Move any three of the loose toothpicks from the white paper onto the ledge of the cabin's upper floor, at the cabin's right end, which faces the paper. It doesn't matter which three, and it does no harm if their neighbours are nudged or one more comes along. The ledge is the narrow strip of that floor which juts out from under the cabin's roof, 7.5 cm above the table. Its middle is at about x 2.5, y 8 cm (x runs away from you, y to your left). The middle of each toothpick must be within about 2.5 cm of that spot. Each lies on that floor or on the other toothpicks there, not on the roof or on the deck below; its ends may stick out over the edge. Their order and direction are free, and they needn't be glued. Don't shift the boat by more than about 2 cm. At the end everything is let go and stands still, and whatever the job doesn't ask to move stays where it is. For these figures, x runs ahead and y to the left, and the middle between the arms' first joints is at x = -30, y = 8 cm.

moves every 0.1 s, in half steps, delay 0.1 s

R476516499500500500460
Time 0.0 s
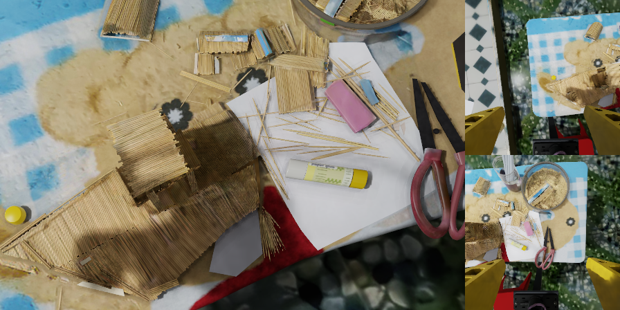C578 R554617299483589542595504531094 L425617258486589544595500530094

R452532500499500498460
R432546499497502499460
R431544500501504502460
R434540505506508501468
R455526508508510502487
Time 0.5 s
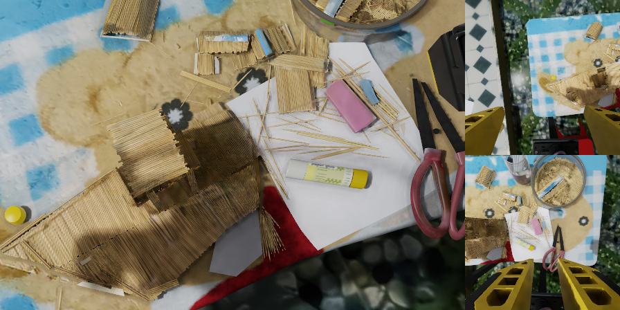C578 R543626298483592536594504534022 L425617258486589544595500530094

R455524508508510502500
R452530510508512502500
R439542506506508501500
R452534507504508502500
R456540512503510501500
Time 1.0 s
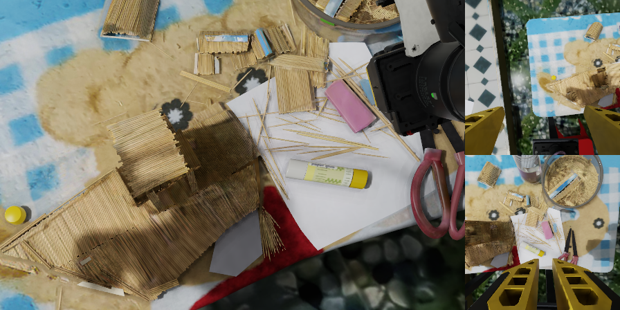C578 R531634297483591537594503534015 L425617258486589544595500530094

R452548515503510501500
R441562508502506499500
R452548507500506500500
R457548511503508501500
R457550514503508501500
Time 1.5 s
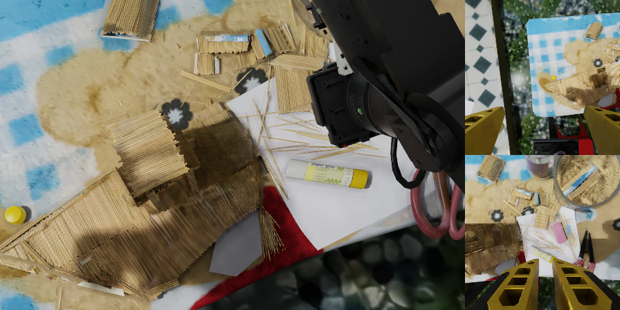C578 R522645297485592536595503532015 L424617258486589544595500530094

R449566509502506499500
R458554508
R462558508502506499500
R463560510503506501500
R459572507503506501500
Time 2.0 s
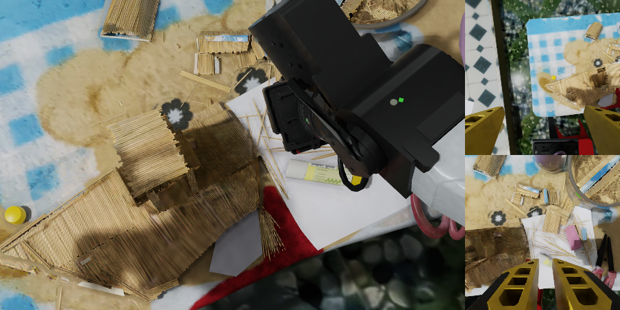C578 R513656298486593535595503531015 L424617258486589544595500530094

R468560506
R472560509502506499500
R476554511503506501500
R479560509
R485558503
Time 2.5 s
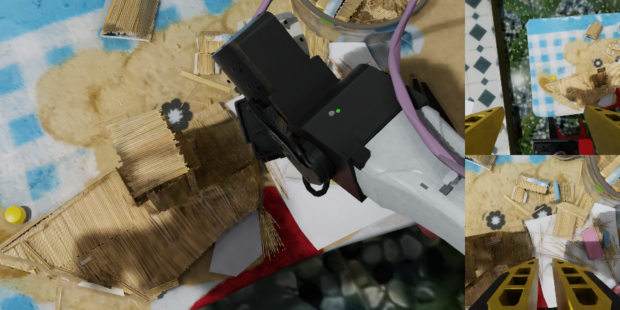C578 R508669298486593534595503530015 L424617258486589544595500530094

R486546504
R489528505
R492524505
R496524505
R498526501499502496500
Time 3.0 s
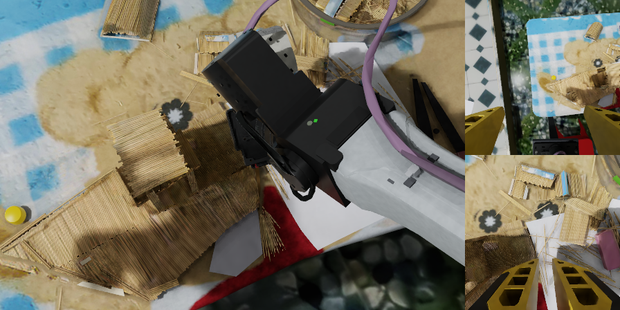C578 R506676298486593535596504529015 L424617258486589544595500530094

R500528500
R502526499
R502526499
R502524496
R502520496
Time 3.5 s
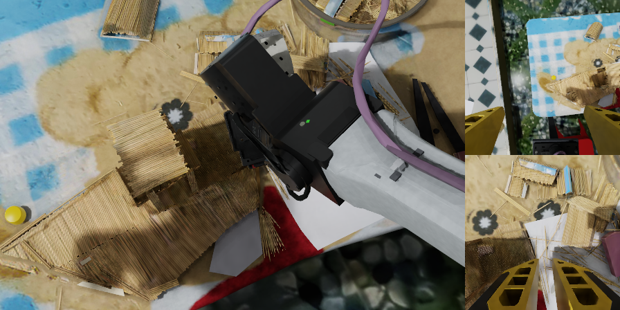C578 R505680299486593534596504529015 L424617258486589544595500530094

R502514496
R502510499
R503510498
R505510497
R505510497
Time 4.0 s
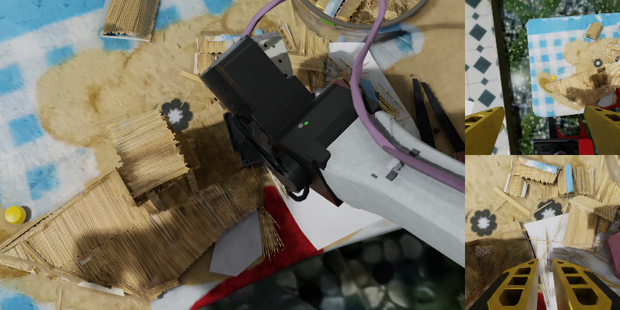C578 R505681299486593534596504529015 L424617258486589544595500530094

R504510495
R504510495
R504510495
R505510497
R505510497
R505508497
R505508497
R505506497
R505506497
R505506497
R504506495
R504506495
R505506497
R503506498
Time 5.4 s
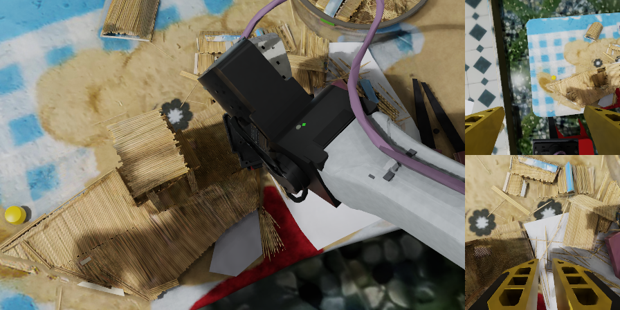C578 R505681299487593535596503528015 L424617258486589544595500530094

R503506498
R503506498
R503506498
R503504498
R503504498
R503504498
R503504498
R504508499
R506514501499498498500
R506516501
R506518501
R505518504500496500500
R503514505
R501516504500494500500
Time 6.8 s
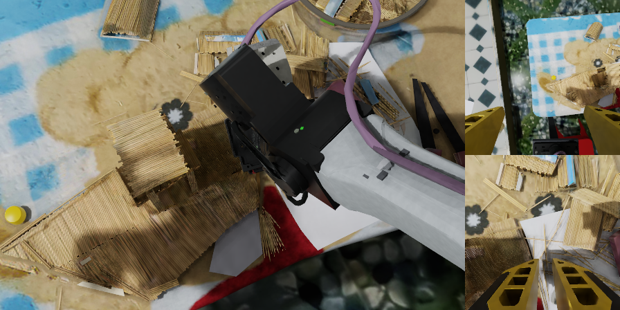C578 R506684298488593534596502529015 L424617258486589544595500530094

R501516504500494500500
R501514504500494500500
R502516503
R501518504
R501518502
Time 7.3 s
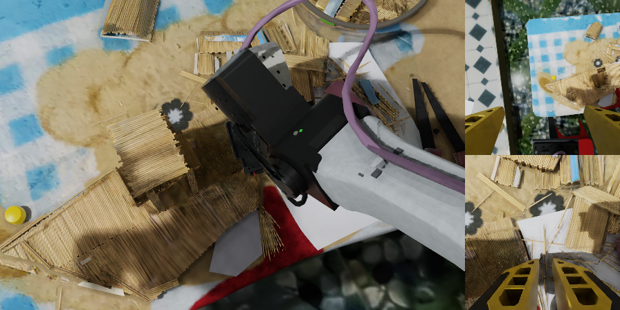C578 R506687298487593534595502530015 L424617258486589544595500530094

R501520502
R499518503
R499518503
R501522502
R502528499
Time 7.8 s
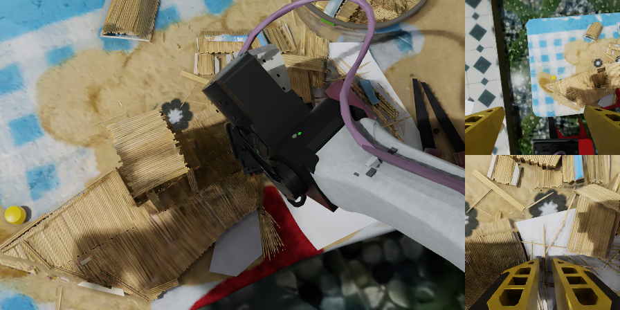C578 R506689299487593535595502530015 L424617258486589544595500530094

R500500500500500500500
R500500500
R502500499
hold
R504502499
R504502499
R504502499499500498495
R503502501500500500495
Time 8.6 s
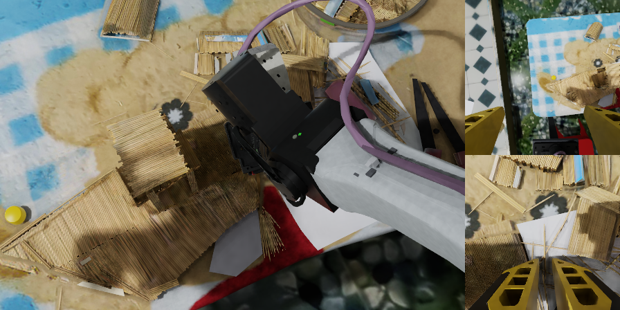C578 R505689299486592536595503530014 L424617258486589544595500530094

R504504499499500498494
R504504499499500498495
R506504498499500498495
R506504498
R506504498
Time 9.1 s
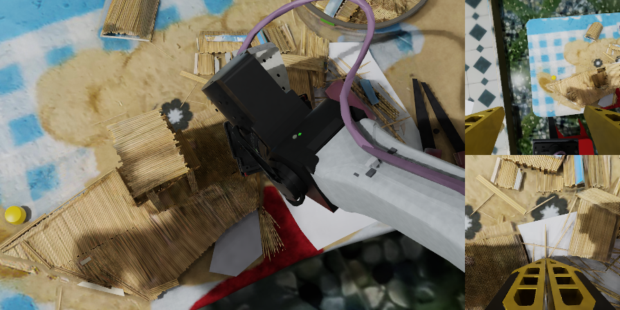C578 R505689299486592536595503530000 L424617258486589544595500530094

R506504498
R506504498
R506484498499492498500
R503464498499484498500
R499446496500454500500
R494428494502428503500
R483418499505408508500
R472418497507396510500
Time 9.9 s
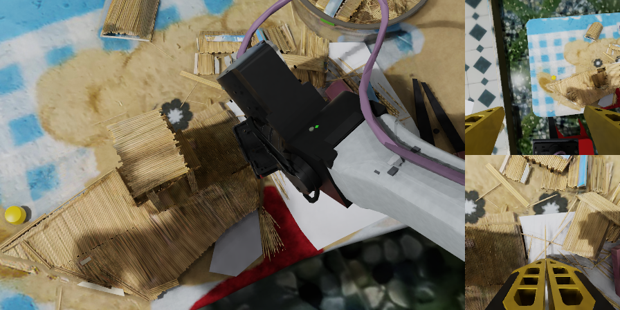C578 R508685298481593531588502548000 L424617258486589544595500530094

R465426494507390510500
R462428489505388511500
R461432485504386514500
R462436482503384515500
R463450476500384514500
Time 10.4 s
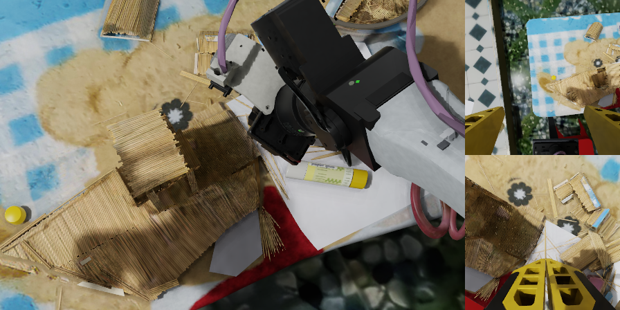C578 R506675299464592516546503589000 L424617258486589544595500530094

R466464470497384514500
R469474463493386512500
R469474460493386512500
R473476463493402514500
R480478463492420513500
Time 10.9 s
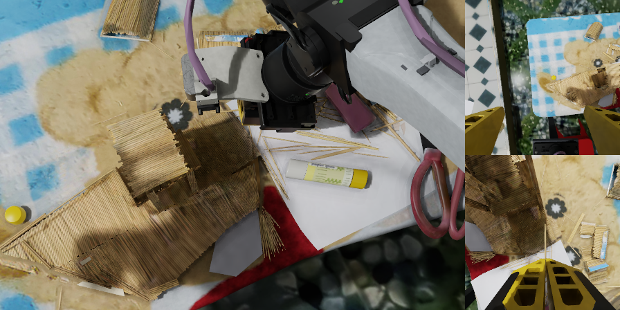C578 R501671300459591489482503598000 L424617258486589544595500530094

R489482462490448511500
R492480469492468510500
R494480476492482510500
R492480484492490510500
R491480487494494509500
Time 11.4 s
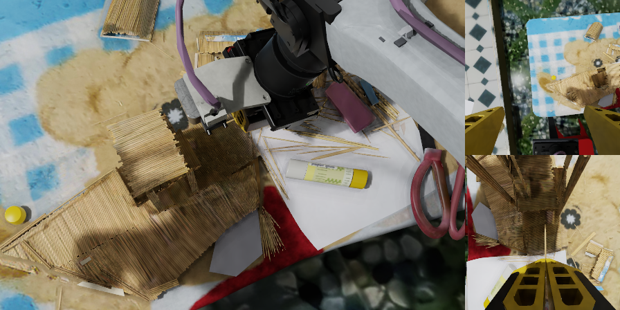C578 R501670297462590478457504590000 L424617258486589544595500530094

R491480489493496507500
R491482489493496507500
R491482489493496507500
R489482490494496509500
R489480490494496509500
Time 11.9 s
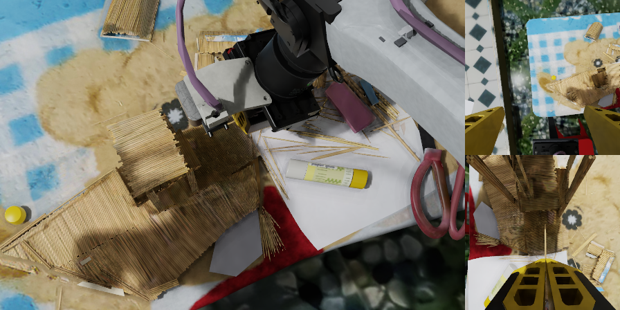C578 R501670297462590477456504590000 L424617258486589544595500530094

R489482490494496509500
R489482490493498507500
R490482492493498507500
R490482492493498507500
R489482490493498507500
R489482490493498507500
R490482492493498507500
R490482492493498507500
R490482492494498509500
R489482490493498507500
R489482490493498507500
R489482490493498507500
R490482492493498507500
R489482490494498509500
R490484492493498507500
R493488493494498506500
R493488493494498506500
R493490493494498506500
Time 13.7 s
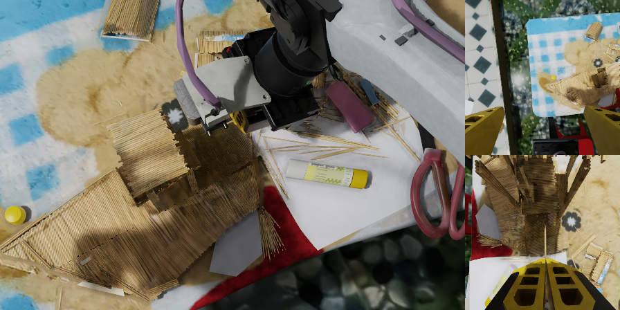C578 R501669297461589476456504590000 L424617258486589544595500530094

R493490493494498506500
R494490494496498505500
R494490494496498505500
R494490494496498505500
R494490494496498505500
R494490494496498505500
R494490494496498505500
R497492495
R498496497
hold
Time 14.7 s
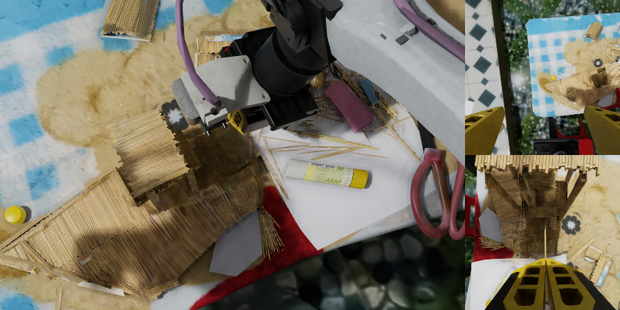C578 R500668296459588475455505589000 L424617258486589544595500530094

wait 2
R488500493
R478500488
R462502482
R446504476
R449504481
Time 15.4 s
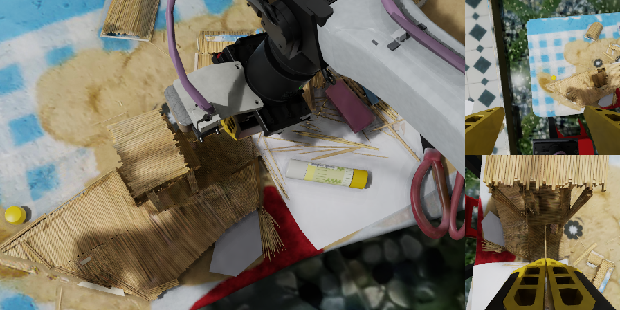C578 R497668294459587473454505588000 L424617258486589544595500530094

R458504487
R468504495500508500500
R469506496503508501500
R476506499503506501500
R484504501
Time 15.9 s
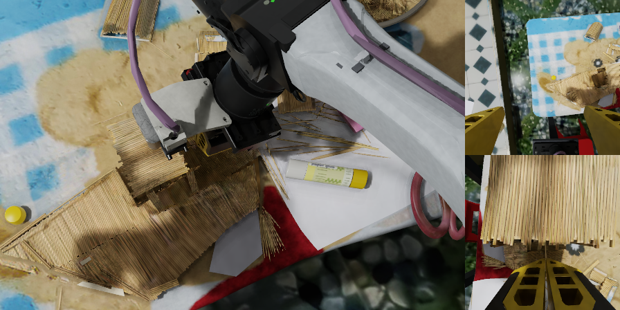C578 R490669290459587473454506588000 L424617258486589544595500530094

R493504504502504499509
R496504505502504499509
R496506505502504499507
R496504505
R496504505
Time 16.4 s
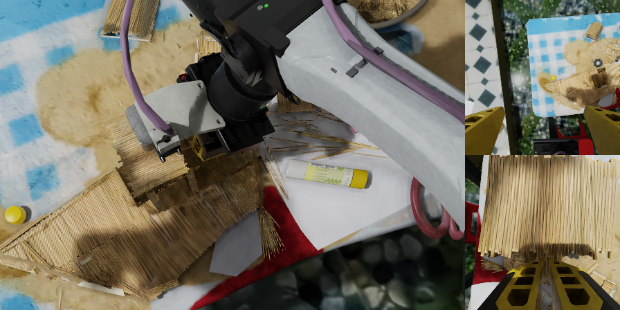C578 R489669290459587473454505589007 L424617258486589544595500530094

R496504505
R500500507
R504496509
R521490517
R536486526
R561488532501504497507
R578488532502502496507
R576490522
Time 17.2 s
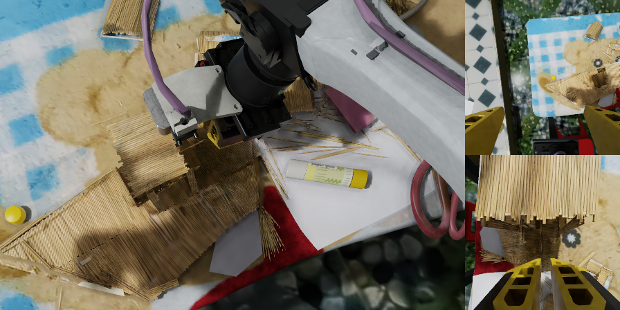C578 R495668294459587474457506590011 L424617258486589544595500530094

R580490512505498497500
R584492505505498497500
R582492501507498496500
R587494501507498496500
R592498502507496493500
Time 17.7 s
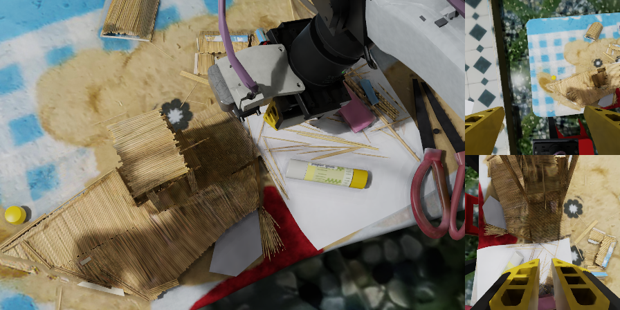C578 R510668299459588475459507591013 L424617258486589544595500530094

R587502498506496491500
R589506497506496491500
R592508495506496491500
R587506494506496491500
R589510494506498491500
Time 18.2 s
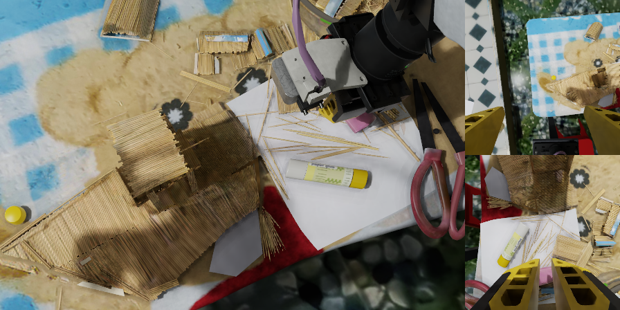C578 R525670302459588477461506592013 L424617258486589544595500530094

R589514494506496491500
R583516491505496490500
R576520491505496490500
R564524489505496490500
R557526489505496490500
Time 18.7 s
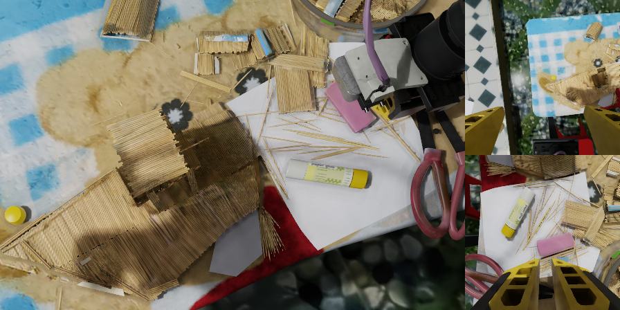C578 R541674303461590479463505593013 L424617258486589544595500530094

R548522493505496490500
R540518495505496490500
R532514494503498491500
R525518491502498492500
R521522489502498492500
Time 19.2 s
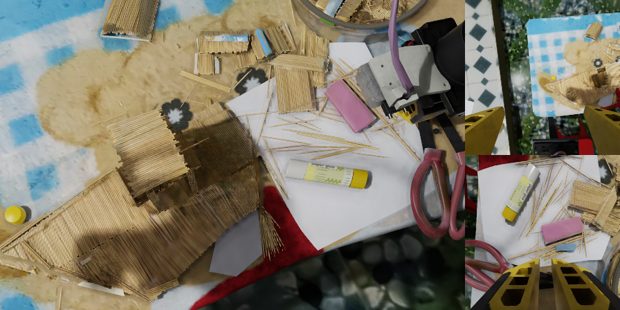C578 R547676303463591481462504593013 L424617258486589544595500530094

R518524488500498493500
R520526490499500491500
R520526490499500491500
R520526490499500491500
R516524487497500492500
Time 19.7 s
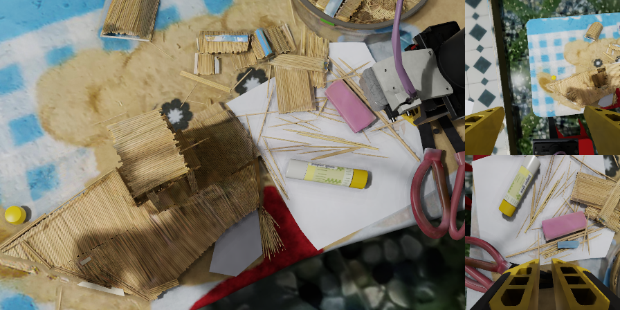C578 R549679304463591482462503593013 L424617258486589544595500530094

R514520488497500492500
R513516487497500492500
R512516485496500493500
R513516484495500492500
R512514485496500493500
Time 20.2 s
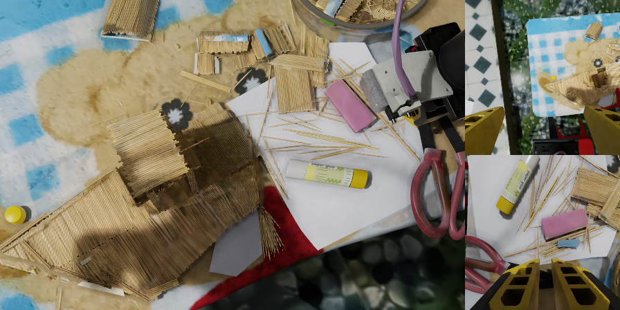C578 R549680304464592483462502593013 L424617258486589544595500530094

R512514485496500493500
R512514485496500493500
R512514485496500493500
R511514483496500493500
R510512486496500493500
R507506493
R505502497
R505502497
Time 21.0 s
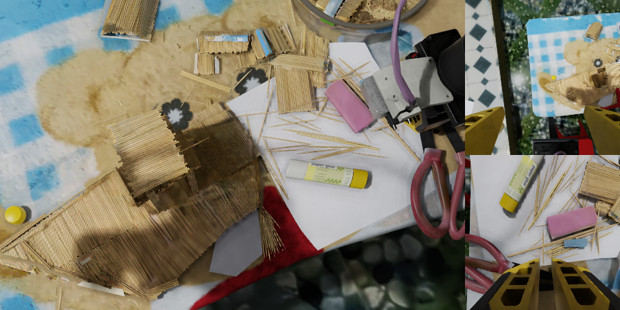C578 R550681302466592482462504592013 L424617258486589544595500530094

R505502497
R503502498
R503502498
R503502498
R503502498
R503502498
R503502498
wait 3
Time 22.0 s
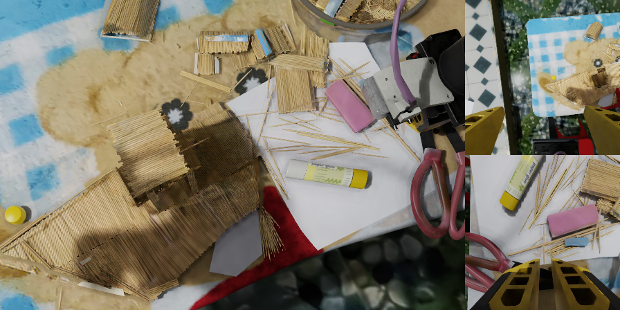C578 R550681302467593482462505592013 L424617258486589544595500530094

R501506497
R501512497
R501512497
R502514499
R501516502
R501514502
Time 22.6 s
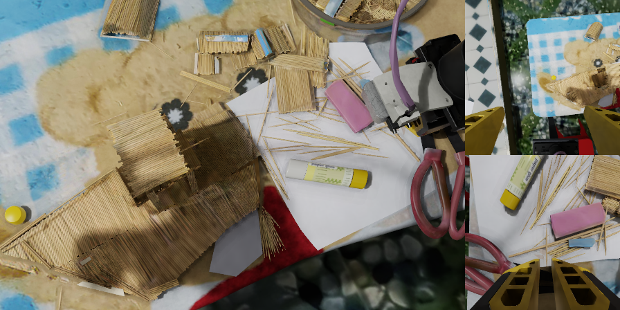C578 R551683301467592481462505592013 L424617258486589544595500530094

R499516503
R499516503
R501514504
R499516503
R499518503
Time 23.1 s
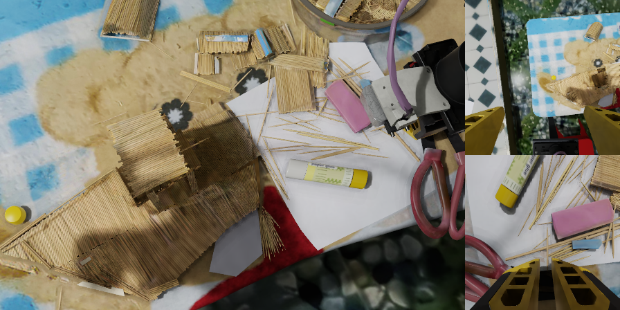C578 R551686301467592481462506593013 L424617258486589544595500530094

R499518503
R499518503
R501518504
R499516503
R499520503
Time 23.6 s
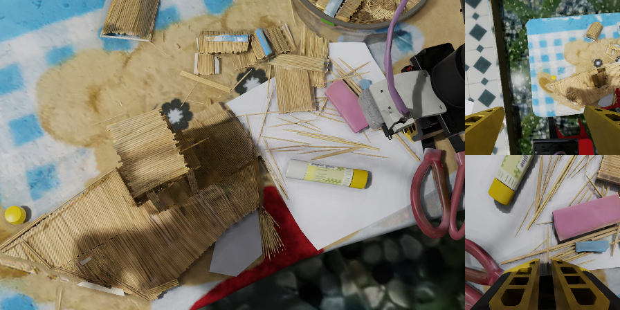C578 R551689301467592481463506593013 L424617258486589544595500530094

R500500500
hold
R500498500
hold
R500496500
R500494500
R500492500
R500490500
R500488500
R500488500
R500490500
R500490500
R500490500500500500495
R500490500500500500495
R499490503500500500495
R499492506503500501495
R499492506503500501495
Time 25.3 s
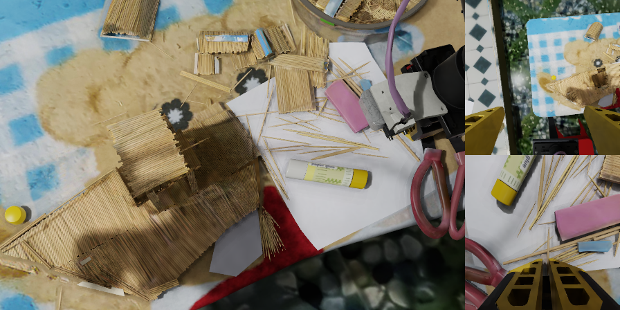C578 R551688301467592480463506593004 L424617258486589544595500530094

R499492503
R499492503
R499492503
R499492503
R494466502
R490442499501498502500
R463414498499496506500
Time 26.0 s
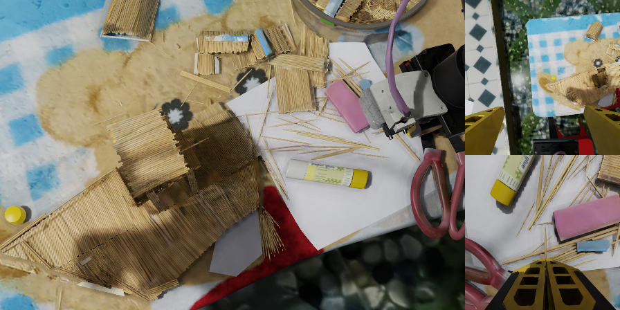C578 R551688301467592480463507593000 L424617258486589544595500530094

R437392498501494509500
R412400490500494512500
R403416480496496512500
R412436479493500512500
R413448483495502510500
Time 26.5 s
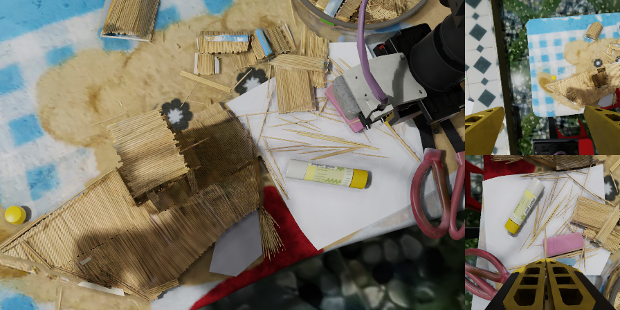C578 R540675300466591478457506590000 L424617258486589544595500530094

R409452488498504511500
R410456490499504513500
R405458490500504512500
R402460492500506512500
R404464496500506512500
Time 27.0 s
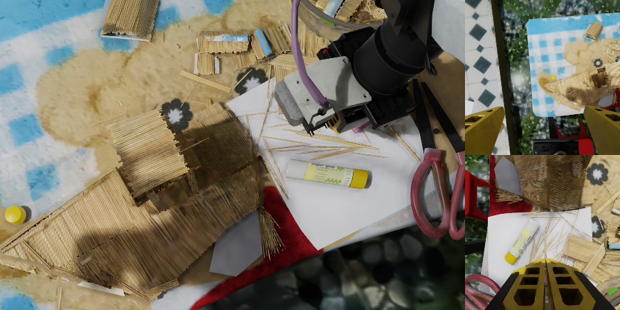C578 R524671297465590474455508589000 L424617258486589544595500530094

R406470499502506513500
R416478502500506512500
R426484503499506510500
R431488504499504510500
R441486505499504510500
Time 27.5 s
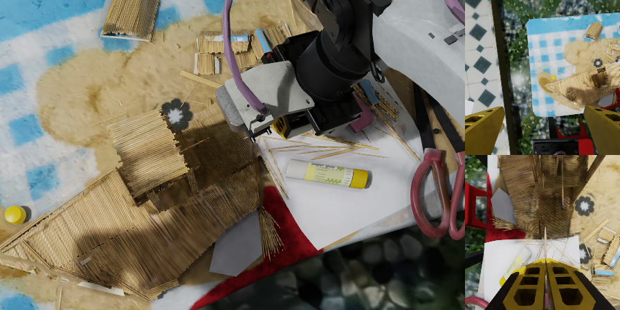C578 R510668295463589474454507589000 L424617258486589544595500530094

R454486506500504512500
R459486507500504512500
R461486506499502510500
R457486504501500509500
R454486503501500509500
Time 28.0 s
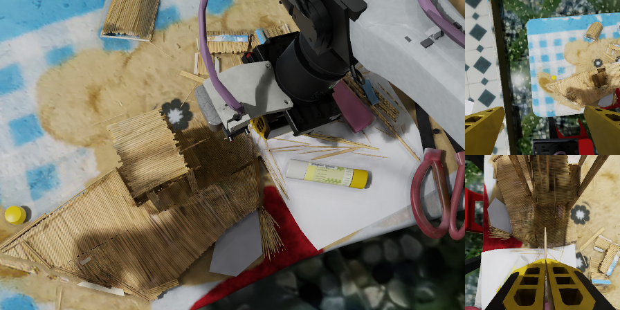C578 R506668295462589474455507589000 L424617258486589544595500530094

R458488501501500509500
R460488505501502509500
R467488507502502511500
R471488507502502511500
R474486508502500511500
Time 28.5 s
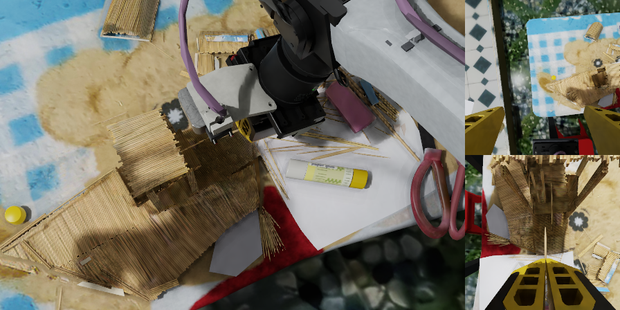C578 R502668294463589474455507589000 L424617258486589544595500530094

R476486506501500509500
R476486506501500509500
R477486505499500510500
R478488503499500510500
R478488503499500510500
